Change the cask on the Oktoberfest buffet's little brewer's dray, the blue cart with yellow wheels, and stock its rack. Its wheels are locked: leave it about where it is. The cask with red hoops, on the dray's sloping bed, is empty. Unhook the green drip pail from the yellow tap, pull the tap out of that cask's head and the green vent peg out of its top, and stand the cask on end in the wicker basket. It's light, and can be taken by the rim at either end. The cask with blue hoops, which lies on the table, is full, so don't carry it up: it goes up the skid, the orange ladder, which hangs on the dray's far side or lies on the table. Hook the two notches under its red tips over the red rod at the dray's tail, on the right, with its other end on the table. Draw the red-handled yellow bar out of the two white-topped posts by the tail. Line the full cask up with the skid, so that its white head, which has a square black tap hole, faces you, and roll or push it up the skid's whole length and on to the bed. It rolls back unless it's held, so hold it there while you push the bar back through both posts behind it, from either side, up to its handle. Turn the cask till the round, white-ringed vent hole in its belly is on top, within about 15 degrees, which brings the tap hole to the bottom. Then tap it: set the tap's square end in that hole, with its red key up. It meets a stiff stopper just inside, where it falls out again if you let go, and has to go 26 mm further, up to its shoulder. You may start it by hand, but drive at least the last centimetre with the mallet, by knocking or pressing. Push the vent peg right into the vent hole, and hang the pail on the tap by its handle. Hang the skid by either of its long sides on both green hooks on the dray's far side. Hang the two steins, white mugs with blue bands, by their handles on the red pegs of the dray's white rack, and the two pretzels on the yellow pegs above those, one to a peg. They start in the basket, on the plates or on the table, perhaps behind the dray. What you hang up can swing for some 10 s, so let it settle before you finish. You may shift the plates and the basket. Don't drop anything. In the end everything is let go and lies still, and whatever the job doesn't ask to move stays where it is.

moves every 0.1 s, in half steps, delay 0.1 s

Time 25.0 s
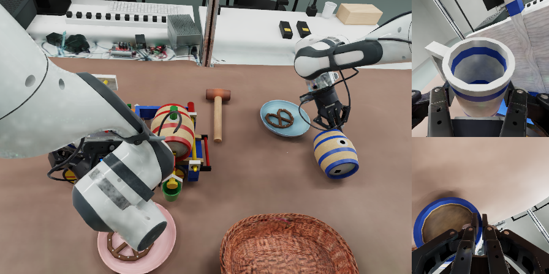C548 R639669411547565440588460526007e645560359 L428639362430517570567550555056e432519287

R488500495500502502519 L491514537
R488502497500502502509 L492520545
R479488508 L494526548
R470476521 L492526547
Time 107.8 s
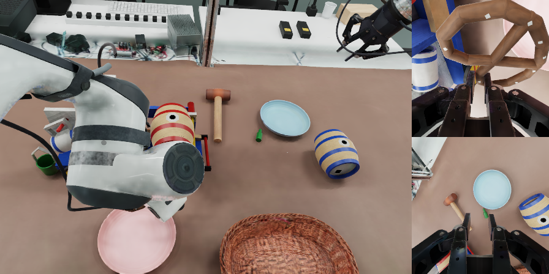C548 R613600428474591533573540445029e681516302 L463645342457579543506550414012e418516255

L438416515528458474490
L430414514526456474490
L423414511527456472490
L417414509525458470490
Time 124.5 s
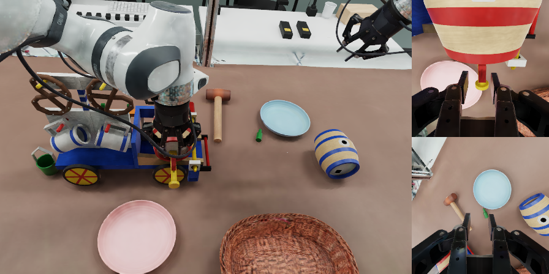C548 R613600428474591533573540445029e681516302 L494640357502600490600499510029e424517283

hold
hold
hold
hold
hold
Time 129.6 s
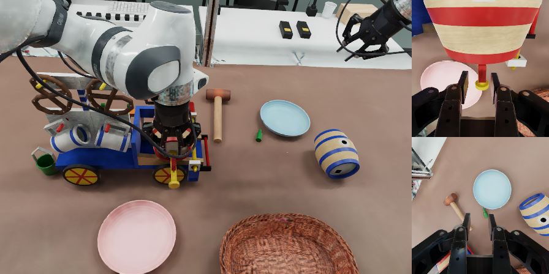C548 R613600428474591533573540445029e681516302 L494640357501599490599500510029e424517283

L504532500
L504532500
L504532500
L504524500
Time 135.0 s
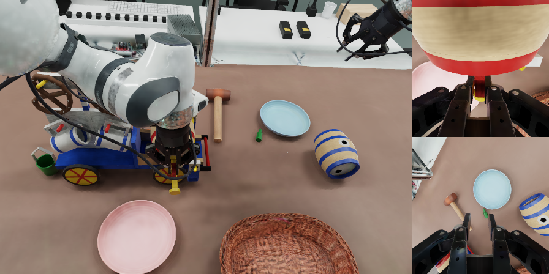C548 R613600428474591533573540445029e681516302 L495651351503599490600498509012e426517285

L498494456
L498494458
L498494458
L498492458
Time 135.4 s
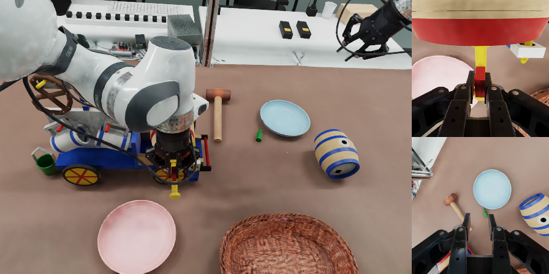C548 R613600428474591533573540445029e681516302 L496651348502599490600498509012e426517284

L497492462
L497490470
L496486478
L495484484
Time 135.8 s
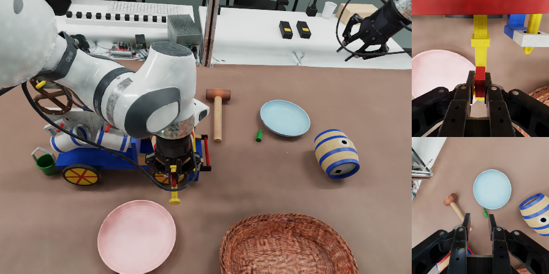C548 R613600428474591533573540445029e681516302 L496652345502599489600499509012e426517283

L497484486
L497484486
L497484486
L497484486
L497484486
L495486486
L495490490
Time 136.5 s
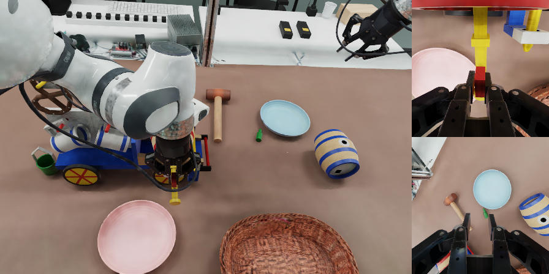C548 R613600428474591533573540445029e681516302 L496651344503599490599498510012e425517281

L495494493
L496498498
hold
hold
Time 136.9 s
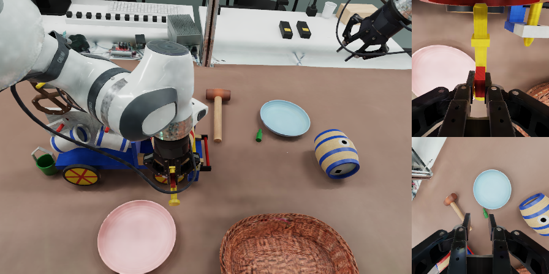C548 R613600428474591533573540445029e681516302 L495650343503599490599498510012e424516279

hold
L501496484
L503490468
R479504486504496496500 L506464456498504502490
R458510472511494493500 L506438452498506504490
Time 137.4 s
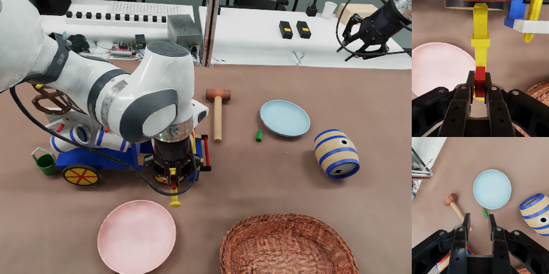C548 R612600428474591532573540445029e681516302 L496649340503599490599498510012e423516277

R439516460515492489500 L508412461493512505490
R428520451519492490500 L512398473491514505490
R428522449519492490500 L518392483490518505490
R453516466515496491500 L519422494492516503490
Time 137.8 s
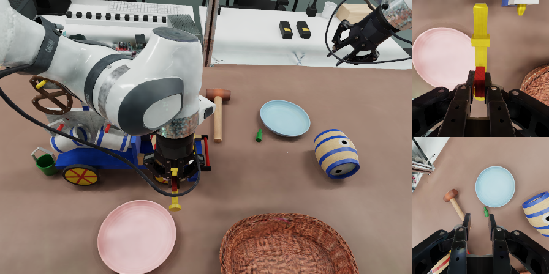C548 R600603420477589539579540454029e680516300 L498635334500599486600501505012e420515270

R459516468515496491500 L520426496490518503490
R458516470515496489500 L520426496488522505490
R449518465517496487500 L520414496485524507490
R458518472513498489500 L520428502488520505490
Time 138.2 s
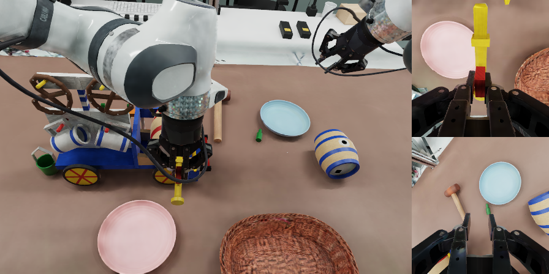C548 R593604414480587544583539460029e679515299 L499625333497598482600503499012e419515268

R454520472515496489500 L515424507488522503490
R452522474515496487500 L511422511486524503490
R442528471517496485500 L509412513482526502490
R452526480513498489500 L509430517486520501490
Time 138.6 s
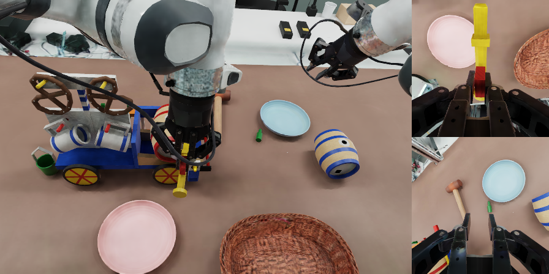C548 R583605406483584551587537468029e677515297 L501611331494597477599504488012e418515269

R447532481513498487500 L503432530484522499490
R445536483513498485500 L494434540480524496490
R436540478516498481500 L488426547476528496490
R447536487511500485500 L494442546478522496490
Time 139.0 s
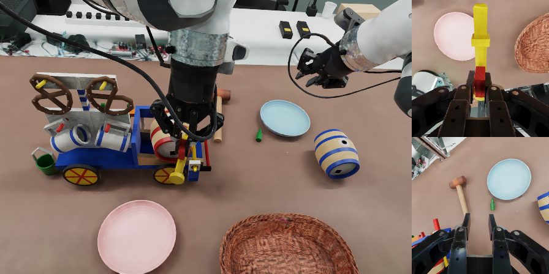C548 R577608400485582556590535474029e674515297 L499601333492596473598502479012e419515270

R441532491511500485500 L487446557479520492490
R436528492514498483500 L480452565479522490490
R425530487516498481500 L467448573477524488490
R434528492511500485500 L474460564481518490490
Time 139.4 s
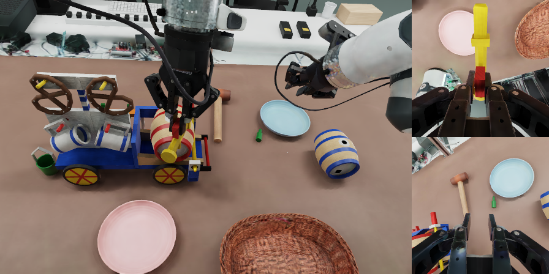C548 R568611393489578561593529480029e669516298 L495591340494593465595495469012e420515275

R429532490511500485500 L470462568481518488490
R425532487514500483500 L466466571481518486490
R415534480516498481500 L457464578481520484490
R425532485511500485500 L464474569483516486490
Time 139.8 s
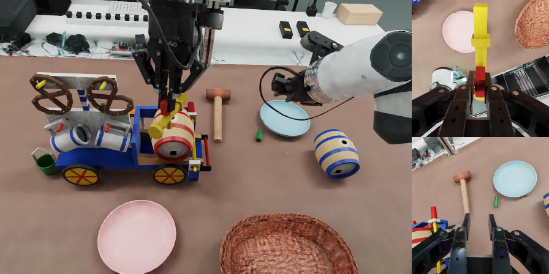C548 R560613388493575566596523484029e663516299 L489585348497591459592486462012e421516280

R421534483511500485500 L459478573485516485490
R419536485514500483500 L457480576485516483490
R414538478516498481500 L449478582484518478490
R425536483511500487500 L458484571487514483490
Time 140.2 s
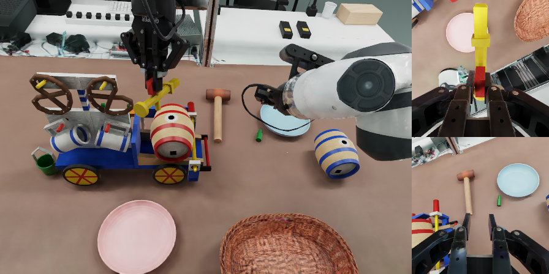C548 R552614383497571570598517488029e656518301 L483582354501589455588478458012e421517285

R421538481511500487500 L453488574488514481490
R417538481511500485500 L449490576488516479490
R412538474514500481500 L441490581488516475490
R423538481511500485500 L450492570490512479490
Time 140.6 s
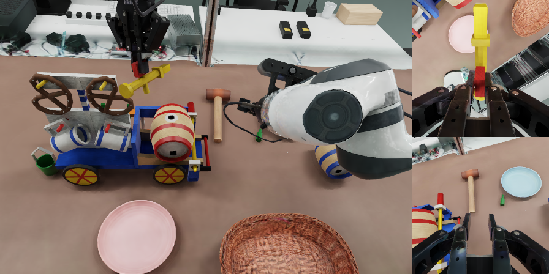C548 R542617376500566575599509492029e647521303 L474579364509587451581466453012e420518291

R418542477511500485500 L445496571492512477490
R416544476512500483500 L441500571492514475490
R410544472514500481500 L433500576493516471490
R424542479509500485500 L444502565494512477490
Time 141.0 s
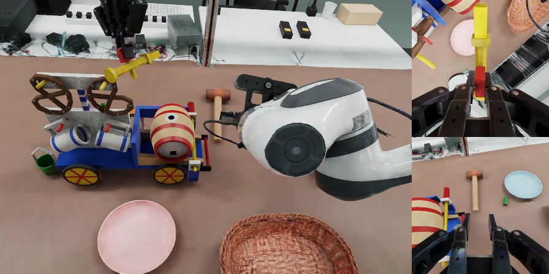C548 R534618371503562579600502494029e639525304 L467578371516585450575456450012e419519295

R420546475510500483500 L440506567496510476490
R418548475510500481500 L436510569498512472490
R410548468512498477500 L427512572499512468490
R426544477510500481500 L441512559498510476490
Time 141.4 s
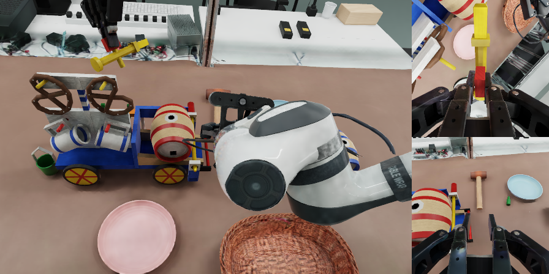C548 R525621365507557582600495495029e629531304 L459578378525583449566447446012e418521300

R422548475510500479500 L437514559498508476490
R420550475510500477500 L434518560500510472490
R410552468510500475500 L426520566503512468490
R412564470510500475500 L414526569505510466490
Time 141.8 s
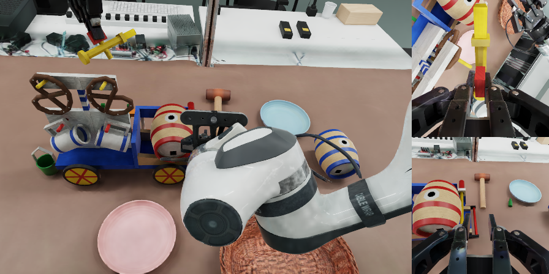C548 R516622359510551585599486497029e618540302 L451578385534580450556440443012e415523304

R416576476510502477500 L410528568505510464490
R425582489510502479500 L412530564507510464490
R447584509506504482500 L412534562509510465490
R468582525503504488500 L412538560511508465490
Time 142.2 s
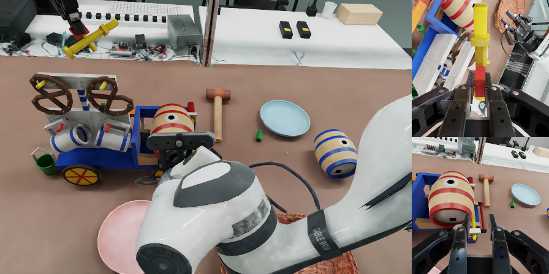C548 R505629354513546588597477498029e608551300 L439581392546575453543435438012e410525310

R483574535503504492500 L417538555511508467490
R491556531503504494500 L413542551513508467490
R494542522501504494500 L411546548515508465490
R495536514 L418546545515506467490
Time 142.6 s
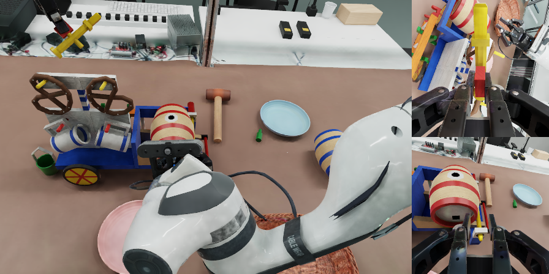C548 R504634357515544588597476496029e604557300 L427586399557570458531434432012e405528314

R495534512 L416552543517506467490
R497536512 L416558541519504468490
R499538510 L422558537517504469490
R499538510 L421566535521502470490
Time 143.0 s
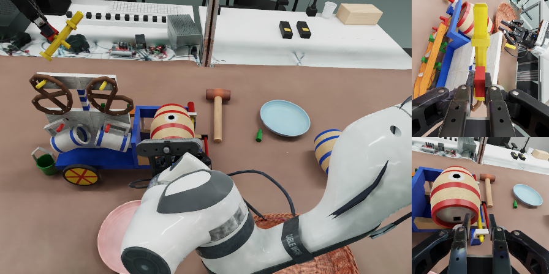C548 R504633357514545588597476496029e604557300 L417591403567564463519436426012e400532318

R499538510 L421572535523502470490
R499538510 L425572531523500472490
R499538510 L427578526523500472490
R499538510 L428584520525498472490
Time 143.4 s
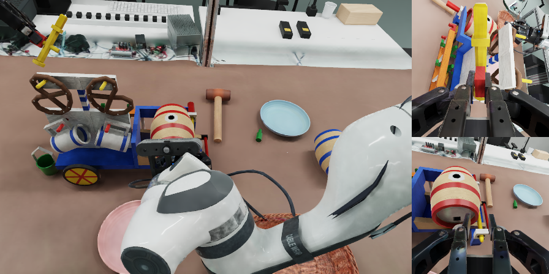C548 R504633357515545588597476496029e604558300 L407599406576558469511443419012e394536321

R499536510 L432586516525498472490
R497530508 L435592510525496472490
R497518506 L437596506527496472490
R498504504 L437598504527496472490
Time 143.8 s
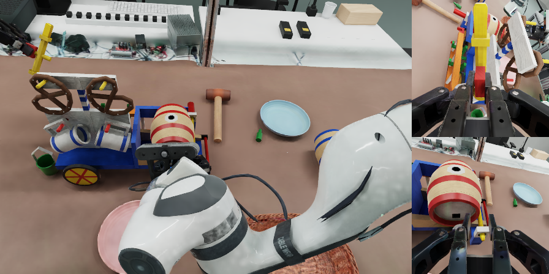C548 R503639358517544588596474495029e602561300 L398611408584550478505454411012e388540324

R500496502 L440602499526494474490
R500492500 L442604497526494476490
R502492500 L446604495528492476490
R502494500 L460580496522494482490
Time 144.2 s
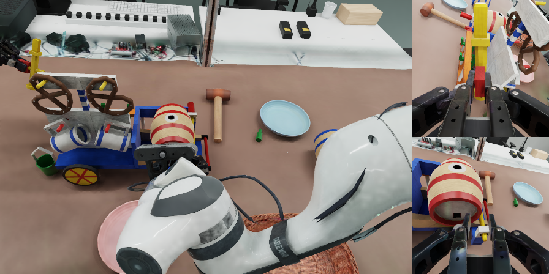C548 R503638358517544588596474495029e601562301 L391622407589544486503464407012e383544325

R504494500 L463580493522494482490
R504494500 L461582490524494482490
R504494500 L457592488526492482490
R504494500 L463580489522492484490
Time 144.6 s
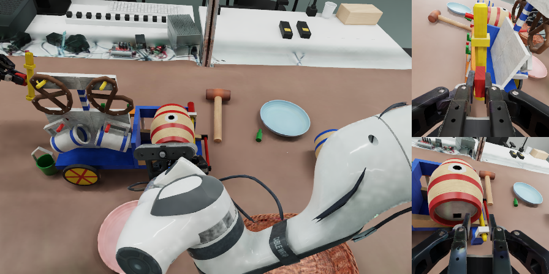C548 R503638358517544588596474495029e601562301 L386632406592538493503474403012e378548326

R504494498 L461584488522492484490
R504494498 L461586488524492482490
R502496498 L457594486528490480490
R504496498 L465580489522492484490
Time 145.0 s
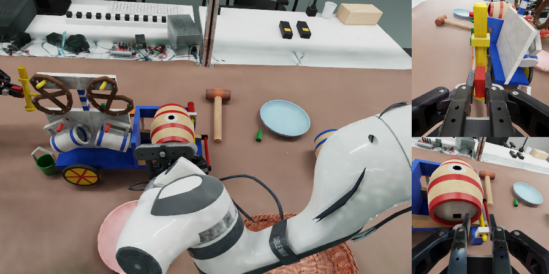C548 R503638359517544588596474495029e601562301 L380642404595533500506484401012e373553327

R504496498 L463584487522492484490
R504496498 L461588488524492482490
R504496498 L459592490528492482490
R504496498 L464576495521492486490
